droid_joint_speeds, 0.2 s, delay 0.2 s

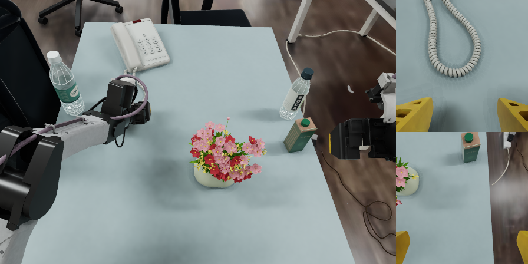R joints -14 77 98 -84 -5 -10, 275 -362 323, 47 -2 -88, -4 -100 0, 94. L joints -21 141 102 1 -7 -17, 606 103 39, 77 -16 -62, -8 -99 15, 54. Camera 5 -8 737, 59 -10 -81, -6 -100 7

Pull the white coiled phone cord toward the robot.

[0.00, 0.00, 0.00, 0.00, 0.00, 0.00, 0.00, 0.04, -0.01, -0.08, 0.21, -0.05, 0.22, 0.58]
